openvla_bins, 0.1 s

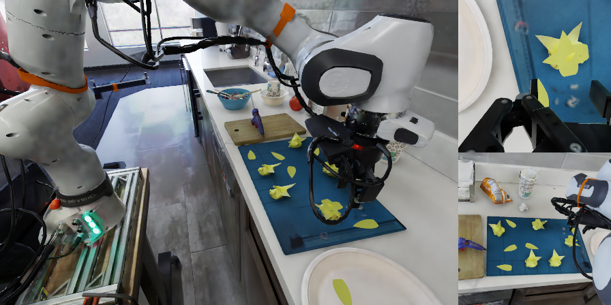R 268 95 507, 5 84 55, 1 -55 84, 60. Camera 451, -4 -83 -55

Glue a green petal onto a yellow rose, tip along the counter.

135 134 127 128 123 125 172
